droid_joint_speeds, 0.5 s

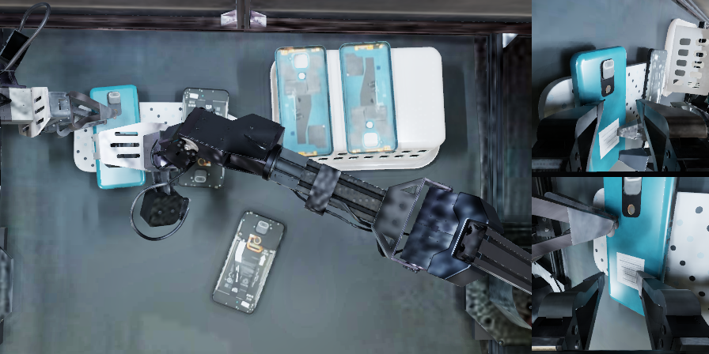R joints -24 53 -44 -155 -47 50, 209 194 59, -7 63 -77, 7 -77 -64, 31. L joints 73 7 50 92 -47 -131, 265 217 61, 12 -80 -59, 6 -59 81, 30. Camera 146 4 843, 3 -5 -100, 1 -100 5

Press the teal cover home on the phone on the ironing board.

[-0.05, -0.14, 0.07, 0.15, -0.12, -0.10, 0.12, 0.02, -0.22, -0.14, 0.32, -0.03, -0.55, 0.49]
